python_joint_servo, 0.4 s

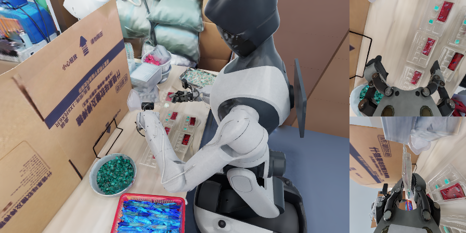R joints -106 -96 111 -109 -8 -5 35, 411 -266 145, 96 23 -14, -10 -16 -98, 15. L joints 44 -69 -37 -89 50 -23 -59, 448 -14 126, 25 -52 -82, -94 -34 -7, 117. Camera 75 693 1027, 21 -66 -72, -95 -30 -1
right.servo_j([-1.855, -1.680, 1.943, -1.905, -0.138, -0.094, 0.618])
right.gripper.move(0.015)
left.servo_j([0.766, -1.208, -0.648, -1.552, 0.878, -0.402, -1.032])
left.gripper.move(0.117)

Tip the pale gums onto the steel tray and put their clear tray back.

right.servo_j([-1.956, -1.703, 2.121, -2.046, -0.180, -0.033, 0.502])
right.gripper.move(0.013)
